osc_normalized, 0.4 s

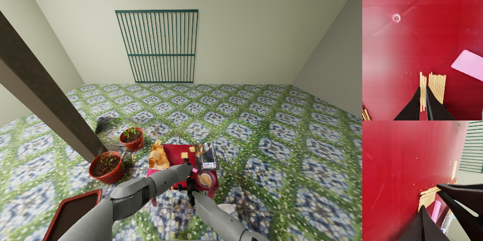R 534 -5 11, 84 12 -53, 53 8 84, 0. L 574 20 24, 26 1 -97, -4 -100 -2, 8. Base. Camera 155 60 979, 77 0 -64, -1 -100 0

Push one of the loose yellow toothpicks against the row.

[0.000, 0.000, 0.000, 0.000, 0.000, 0.000, 1.00, 0.004, -0.004, 0.000, -0.001, -0.006, 0.000, 0.91, 0.000, 0.000, 0.000]
